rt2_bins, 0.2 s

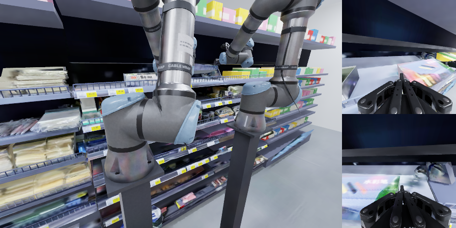R 529 -559 743, 87 15 -48, 13 -99 -6, 0. L 499 -225 750, 83 -46 -31, -42 -89 19, 0. Camera -396 392 732, 82 -47 -31, -50 -87 0

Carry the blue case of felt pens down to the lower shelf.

0 121 129 130 128 131 128 255 120 129 130 129 130 129 254
